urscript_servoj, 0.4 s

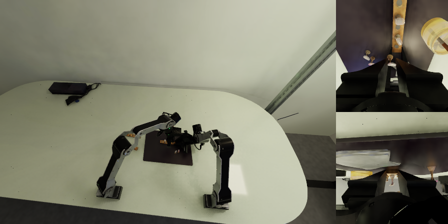R joints 14 125 57 3 -56 -62, 335 -59 14, 2 86 -52, -100 2 1, 20. L joints -41 127 99 -52 11 48, 324 -41 69, 0 -27 -96, 100 -1 1, 13. Camera -104 -19 905, 63 3 -78, 8 -100 3
servoj([0.2412, 2.1840, 0.9873, 0.0522, -0.9786, -1.0759]) # right
rq_move(196) # right
servoj([-0.7186, 2.2160, 1.7326, -0.9084, 0.1973, 0.8375]) # left
rq_move(218) # left

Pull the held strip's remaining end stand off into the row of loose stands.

servoj([0.2319, 2.0641, 0.8625, 0.1884, -0.9265, -0.9057]) # right
rq_move(255) # right
servoj([-0.8103, 2.1244, 1.4624, -0.7145, 0.1788, 0.7480]) # left
rq_move(255) # left
